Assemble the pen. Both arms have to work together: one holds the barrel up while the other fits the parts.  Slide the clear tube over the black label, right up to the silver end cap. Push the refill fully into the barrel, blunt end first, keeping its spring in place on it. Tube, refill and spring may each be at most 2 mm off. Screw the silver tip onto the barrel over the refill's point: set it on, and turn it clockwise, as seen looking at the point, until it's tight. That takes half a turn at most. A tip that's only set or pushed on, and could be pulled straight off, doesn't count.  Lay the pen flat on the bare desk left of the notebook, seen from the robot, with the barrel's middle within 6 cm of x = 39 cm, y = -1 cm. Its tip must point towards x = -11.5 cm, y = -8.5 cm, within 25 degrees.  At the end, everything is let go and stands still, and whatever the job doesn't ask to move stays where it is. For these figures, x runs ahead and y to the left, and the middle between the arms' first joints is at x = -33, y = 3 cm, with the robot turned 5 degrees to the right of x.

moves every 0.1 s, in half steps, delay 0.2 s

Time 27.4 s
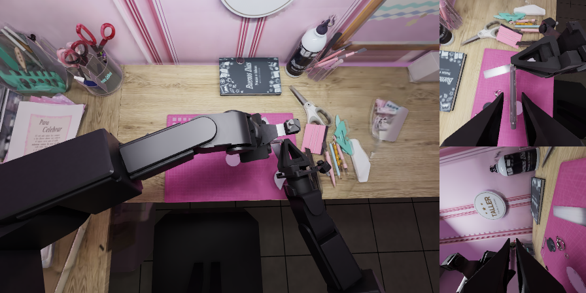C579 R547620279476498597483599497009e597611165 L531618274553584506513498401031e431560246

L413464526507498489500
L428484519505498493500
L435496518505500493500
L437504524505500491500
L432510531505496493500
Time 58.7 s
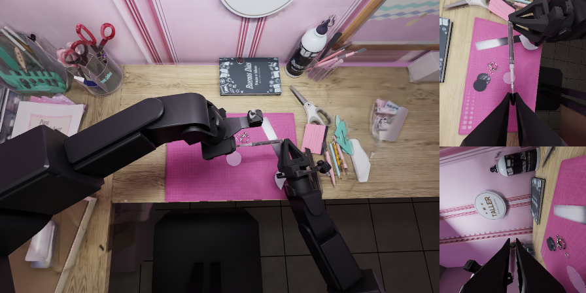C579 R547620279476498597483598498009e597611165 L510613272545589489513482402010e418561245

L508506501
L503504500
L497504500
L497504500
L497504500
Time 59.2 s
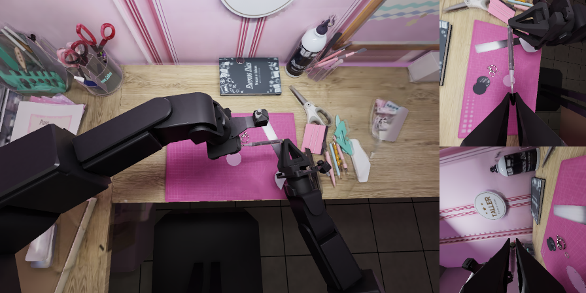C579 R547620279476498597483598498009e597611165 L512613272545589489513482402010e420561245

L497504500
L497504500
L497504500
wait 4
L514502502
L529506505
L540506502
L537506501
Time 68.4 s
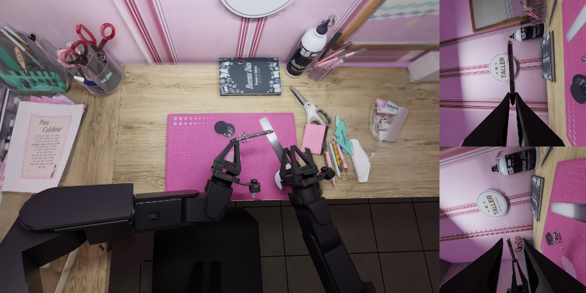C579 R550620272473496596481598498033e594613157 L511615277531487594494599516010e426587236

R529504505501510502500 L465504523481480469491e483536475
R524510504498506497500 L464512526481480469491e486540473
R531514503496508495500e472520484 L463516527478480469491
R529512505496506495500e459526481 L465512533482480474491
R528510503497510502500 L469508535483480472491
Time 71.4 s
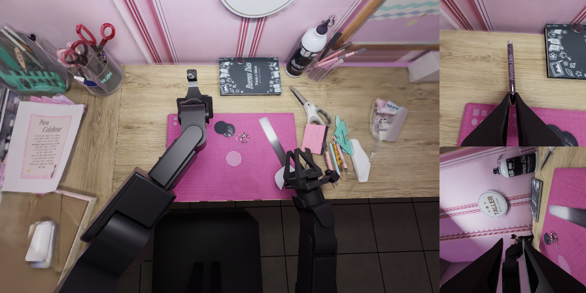C579 R552621271473498596483599498033e568628148 L483645318495580560600501506010e441599229

R525512506496508498500 L500510516
R527514504496508498500 L505502516500498497491e509474518
R524512504496506498500 L506498513e507474518
R524512504496506498500 L498492517
R525510506496506498500 L500502510
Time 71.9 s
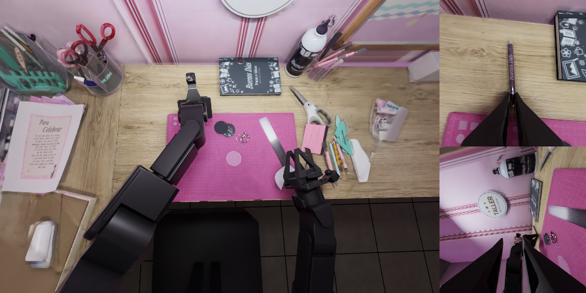C579 R552620271473497596482598498033e565629148 L482651320496581558600499509010e443596230

R525512506496506498500 L505506506
R525510506497506500500e492502503 L510504503
R525510506497506500500e491504502 L506504498
R525512506496508498500 L504500499
R524512504496506498500
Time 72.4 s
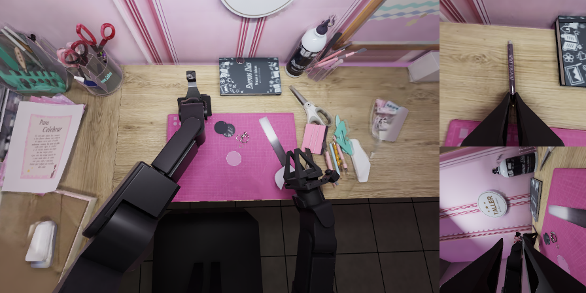C579 R552620271473497596482598498033e565629148 L481651322495580560600501508010e444594232

R524510504498506497500 L504500499
R524512504496506498500
R524514504496506498500
R524510504497506500500
R524512504496506498500
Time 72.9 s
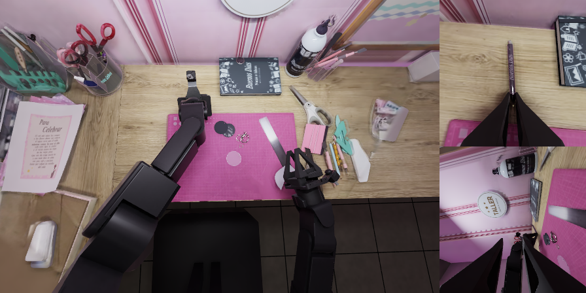C579 R552620271473497596483598498033e564629148 L481651322495580560600500508010e445594232

R524512504496506498500
R524512504497506500500
R524512504497506500500
R524514504496506498500
R524514504496506498500
R525514506496506498500
R524514504496506498500
R525514506496506498500 L500500500500500500523
R524514504496506498500 L500500500500500500523
R525514506496506498500 L500500500500500500518
R524514504496506498500 L501496502
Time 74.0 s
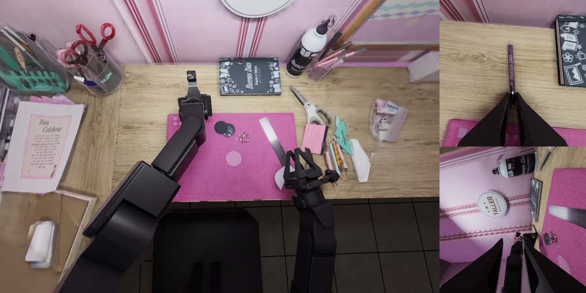C579 R552620271473497596483598498033e564629148 L482652322495581559600500509029e445594232

R524514504496506498500 L501496502
R524514504496506498500 L501496502
R524514504496506498500 L501496502
R524514504496506498500 L502460493
R519512505497506500500 L503424482
R514510504 L506402472510504497500
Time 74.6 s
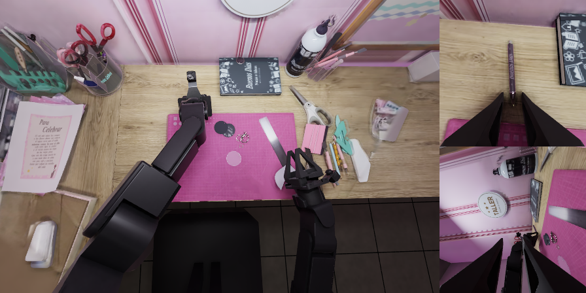C579 R553620271474497597483599498033e564629148 L482651319494583555600501510031e443595232

R508510501 L494406461510502497500
R507510502 L498448471509504498500
R507510502 L504478492507504499500e480498501
R507510502 L496494501e489492506
R506510501 L487492506
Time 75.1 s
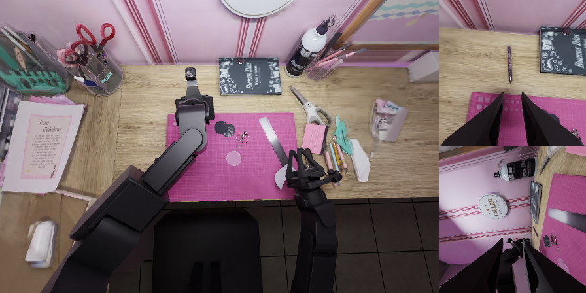C579 R554620272475497597483598498033e564629148 L485636312496582558600499508031e436598230

R506508501 L479488512
R506506501 L480488511
R506506501 L483488511
R503506500 L483488511
R503506500 L483488511
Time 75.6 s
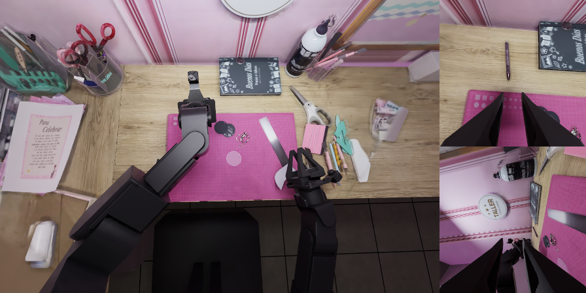C579 R554621272476497597483598498033e564629148 L485637311496582557600499508031e436597230

R504506502 L483488511
R503506500 L483488511
R503506500 L486488508
R503506500 L492490506
R503506500 L500494503
R503506500 L501496502
R503506500 L501494502
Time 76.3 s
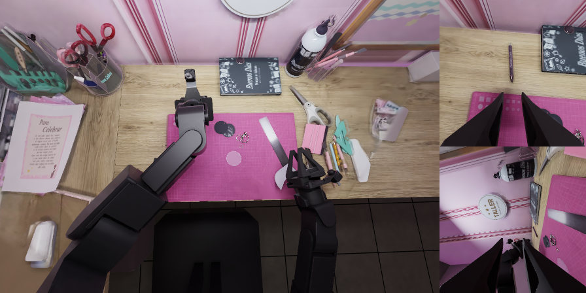C579 R555621272476498597483598498033e564629148 L483636312495581558600500508031e435597230

R503504500 L500496500
L501496502
L498496501
hold
hold
hold
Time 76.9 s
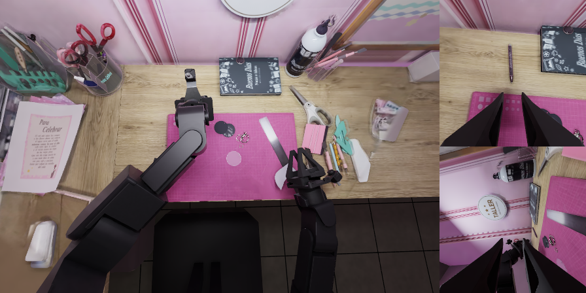C579 R555621272476498597483598498033e564629148 L483636312496581558600500508031e435597230

hold
hold
hold
hold
hold
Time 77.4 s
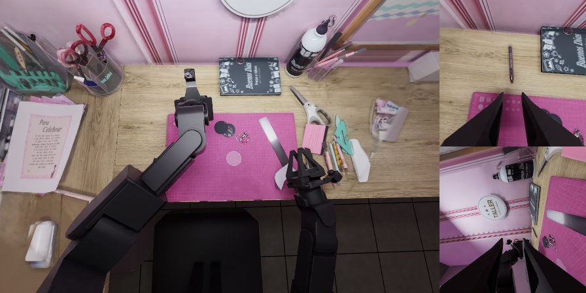C579 R555621272476498597483598498033e564629148 L483636312495581558600500508031e435597230

hold
hold
hold
hold
hold
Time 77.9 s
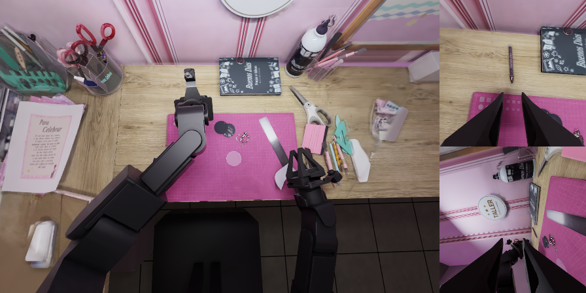C579 R555621272476498597483598498033e564629148 L483636312495581558600500508031e435597230

done
